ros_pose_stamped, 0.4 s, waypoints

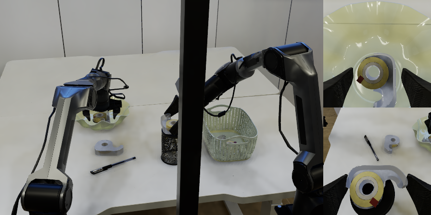R 341 -16 131, -1 76 -65, 100 1 0, 93. L 596 203 24, 47 3 -88, 6 -100 -1, 81. Camera -709 145 737, 88 -11 -47, -12 -99 0
right_pose: {position: {x: 0.3410, y: -0.0163, z: 0.1313}, orientation: {x: -0.638, y: -0.645, z: -0.295, w: 0.301}}
right_gripper: {position: 0.0928}
left_pose: {position: {x: 0.5963, y: 0.2027, z: 0.0239}, orientation: {x: -0.970, y: -0.029, z: -0.241, w: 0.011}}
left_gripper: {position: 0.0812}

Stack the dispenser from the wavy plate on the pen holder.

right_pose: {position: {x: 0.3467, y: -0.0191, z: 0.1249}, orientation: {x: -0.639, y: -0.643, z: -0.302, w: 0.296}}
right_gripper: {position: 0.0831}
left_pose: {position: {x: 0.6000, y: 0.2021, z: 0.0258}, orientation: {x: -0.968, y: -0.029, z: -0.249, w: 0.008}}
left_gripper: {position: 0.0497}
